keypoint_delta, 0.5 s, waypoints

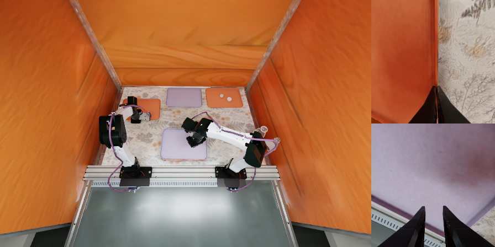R 63 819 327, -13 99 3, 87 10 49, 22. L -341 901 558, -8 95 30, 2 30 -95, 2. Camera 944, 1 86 50, 100 -2 0

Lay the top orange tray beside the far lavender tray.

R453501429563509539515475583 L501527524517496515518497506
